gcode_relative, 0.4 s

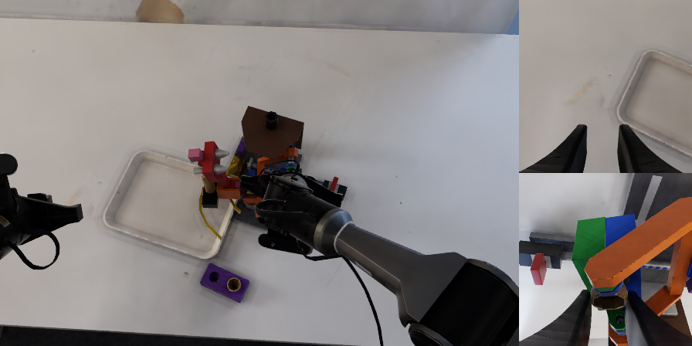R 335 -39 107, 50 -7 -87, 15 99 0, 23. L 227 331 247, 58 12 -80, 17 -99 -3, 22. Camera -1 -14 873, 43 4 -90, 6 -100 -2

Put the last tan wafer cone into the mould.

T1 G91 G1 X-1.0 Y0.1 Z2.3 A0.1 B-0.1 C-0.2 S38.3
T2 G91 G1 X0.0 Y0.0 Z0.0 A0.0 B0.0 C0.0 S22.9
